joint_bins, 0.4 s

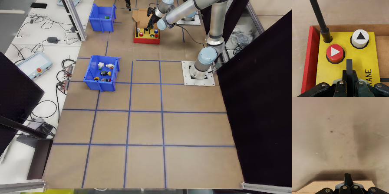R joints 77 -60 91 -110 -92 -10, 606 -383 59, -21 1 -98, -4 -100 0, 0. L joints -130 -110 -119 -16 108 -33, 429 -51 93, 50 -2 -86, -4 -100 -1, 10. Camera 465 1133 1020, -3 -46 -89, -100 -1 3

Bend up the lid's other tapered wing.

128 134 132 118 128 128 0 128 128 128 128 128 128 1
